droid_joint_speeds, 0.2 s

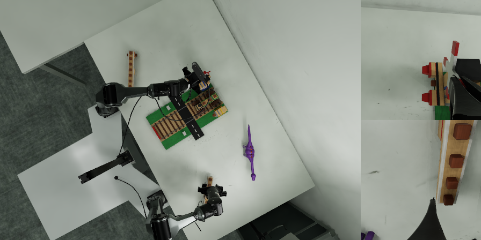R joints -16 93 -60 11 58 106, 297 -349 93, 11 14 -98, -79 61 0, 55. L joints -21 107 -96 26 44 -38, 507 174 207, 69 6 -72, 7 -100 -1, 4. Camera 294 -5 1331, 2 4 -100, 88 -47 0

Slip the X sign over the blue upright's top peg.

[0.00, 0.00, 0.00, 0.00, 0.00, 0.00, 0.44, -0.02, 0.03, 0.06, 0.06, -0.08, -0.09, 1.00]
